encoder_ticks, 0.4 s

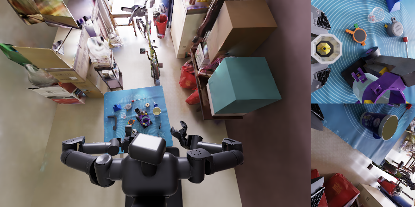R joints -33 -73 97 -127 -36 10 -53, 325 -221 134, 82 17 -54, 47 -75 47, 82. L joints 134 110 73 -144 87 -6 73, 243 175 157, 49 -1 -87, -2 -100 0, 40. Camera 74 -34 1341, 35 0 -94, -2 -100 -1
1675,1218,3154,606,1636,2157,1445,82,3568,3298,2883,412,3039,1980,2874,40

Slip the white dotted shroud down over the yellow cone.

1675,1218,3154,606,1636,2157,1445,82,3577,3307,2879,435,3032,1972,2859,0
